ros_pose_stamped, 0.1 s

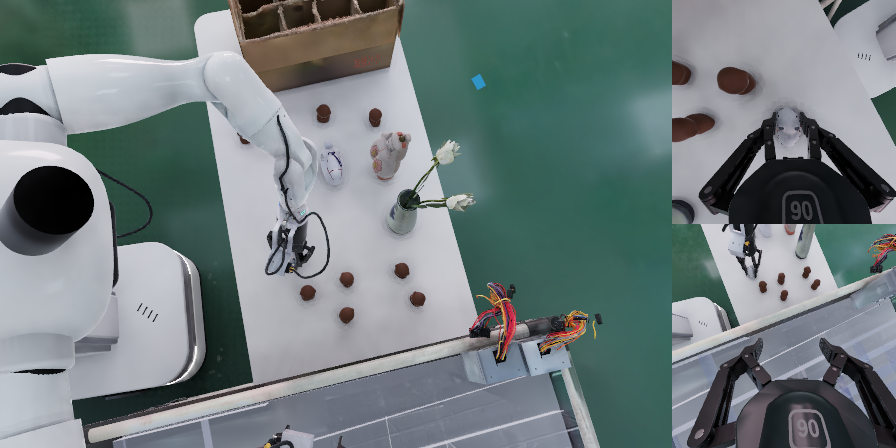R 342 -353 339, 27 44 -85, 94 -32 13, 95. L 317 28 21, -15 -28 -95, -88 48 0, 41. Camera 404 -215 1333, 4 24 -97, 99 -15 0
right_pose: {position: {x: 0.3420, y: -0.3526, z: 0.3386}, orientation: {x: -0.774, y: -0.574, z: -0.249, w: 0.102}}
right_gripper: {position: 0.0948}
left_pose: {position: {x: 0.3165, y: 0.0279, z: 0.0207}, orientation: {x: 0.502, y: -0.850, z: 0.083, w: 0.139}}
left_gripper: {position: 0.0409}

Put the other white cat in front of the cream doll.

right_pose: {position: {x: 0.3419, y: -0.3525, z: 0.3387}, orientation: {x: -0.774, y: -0.573, z: -0.249, w: 0.102}}
right_gripper: {position: 0.0945}
left_pose: {position: {x: 0.3169, y: 0.0294, z: 0.0279}, orientation: {x: 0.502, y: -0.850, z: 0.080, w: 0.137}}
left_gripper: {position: 0.0000}
